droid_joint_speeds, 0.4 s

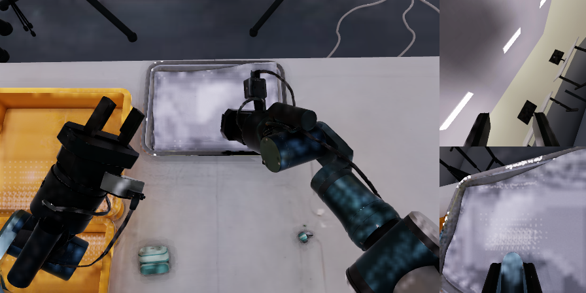R joints -60 -19 34 -47 -52 26 -76, 533 -44 57, 56 44 -70, 18 -89 -42, 23. L joints -13 32 -13 -106 2 -35 132, 394 133 361, 70 -55 46, 12 -54 -83, 46. Camera 131 -6 860, 39 -1 -92, -1 -100 0

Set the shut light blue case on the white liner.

[-0.02, 0.02, 0.00, 0.07, -0.06, -0.03, -0.07, 1.00, 0.00, 0.00, 0.00, 0.00, 0.00, 0.00, 0.00, 0.01]
